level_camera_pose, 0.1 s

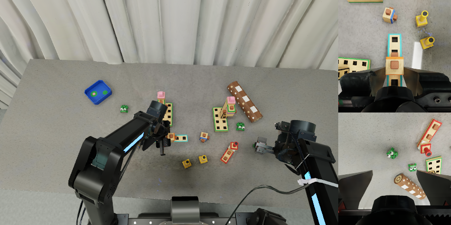R 361 743 195, 8 96 28, -95 -1 31, 79. L -19 820 277, 34 93 9, 6 7 -100, 31. Camera 936, -2 90 43, 100 2 0
R590686299508596528405499531079 L495705319534593509506507400031

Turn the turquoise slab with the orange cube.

L495708321538591516526506404000
